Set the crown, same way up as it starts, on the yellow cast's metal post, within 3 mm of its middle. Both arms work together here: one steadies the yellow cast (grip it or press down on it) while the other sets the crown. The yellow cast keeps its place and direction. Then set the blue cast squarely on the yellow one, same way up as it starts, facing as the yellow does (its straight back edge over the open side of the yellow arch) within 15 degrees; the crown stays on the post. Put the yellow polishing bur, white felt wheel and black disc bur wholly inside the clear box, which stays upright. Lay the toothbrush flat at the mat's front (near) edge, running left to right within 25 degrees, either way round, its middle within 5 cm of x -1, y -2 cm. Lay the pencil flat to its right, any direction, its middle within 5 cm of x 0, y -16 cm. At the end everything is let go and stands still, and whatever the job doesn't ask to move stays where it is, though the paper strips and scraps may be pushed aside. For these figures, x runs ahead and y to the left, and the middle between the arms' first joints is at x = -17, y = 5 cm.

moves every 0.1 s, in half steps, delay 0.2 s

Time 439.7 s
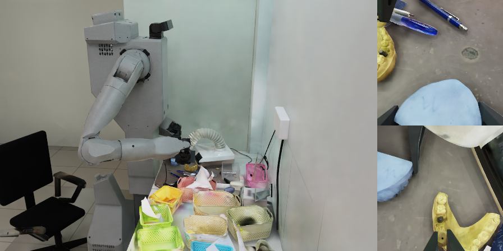C520 R496709678504571570600500494007e394657598 L481716696503552415400499495063e383667786

L502500500500500498514
L502500500500500498514
L502500500500500500511
hold
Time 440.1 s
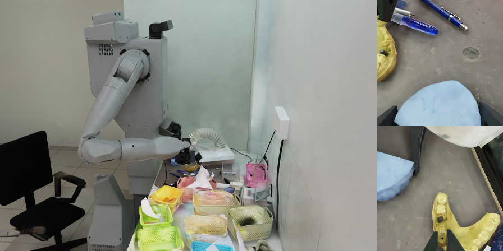C520 R496709678504571570600500494007e394657598 L482716696504552415400499495069e383667787

hold
hold
hold
hold
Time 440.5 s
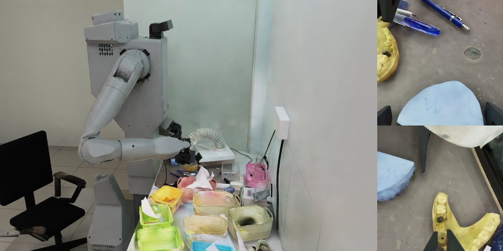C520 R496709678504571570600500494007e394657598 L482716696504552415400499495075e382667786

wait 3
L500486518e487494495
L497464557e467482487
L497458569e460476484
L491476533e471484489
L488492497
L493500495
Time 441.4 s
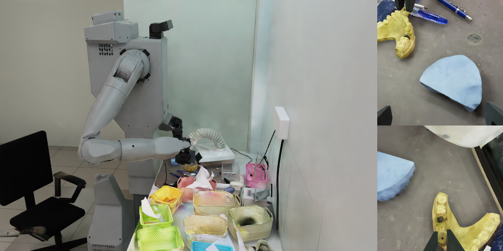C520 R496709678504571570600500494007e394657598 L484710706505553416400501494075e379664785

hold
hold
hold
L500500500500500500460
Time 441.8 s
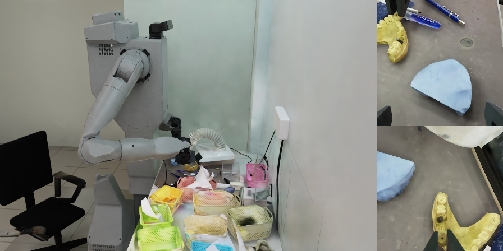C520 R496709678504571570600500494007e394657598 L482710705504553415400500495075e378664785

L500500500500500500460
L500500500500500500460
L500500500500500500460
L500500500500500500475
